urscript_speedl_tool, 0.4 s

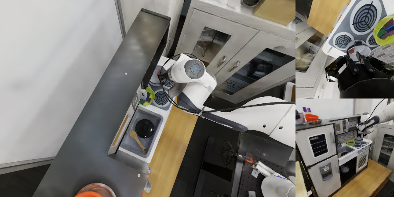R 108 747 376, -15 91 38, -96 -4 -29, 34. Camera 841, 0 95 30, 100 0 0

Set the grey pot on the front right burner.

speedl(in_tool([-0.029, -0.024, 0.006, 0.05, -0.04, 0.02]), a=5)
rq_move(156)
